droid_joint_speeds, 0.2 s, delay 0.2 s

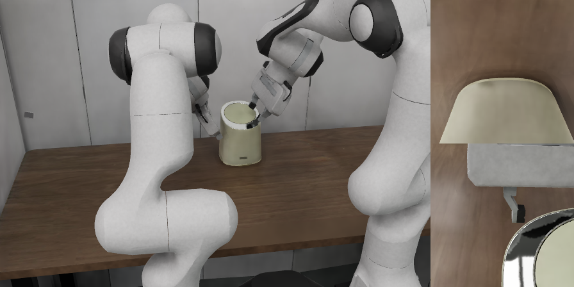R joints 10 0 -5 -130 42 128 -62, 519 -123 187, 5 54 -84, 100 -7 1, 78. L joints -9 25 -10 -108 -38 134 -32, 595 -17 107, -4 -52 -85, 100 -8 0, 78. Camera -704 366 782, 84 -25 -47, -28 -96 0

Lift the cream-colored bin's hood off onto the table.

[-0.08, 0.52, 0.00, 0.40, 0.12, 0.05, -0.22, 0.00, 0.00, 0.00, 0.00, 0.00, 0.00, 0.00, 0.00, 0.00]
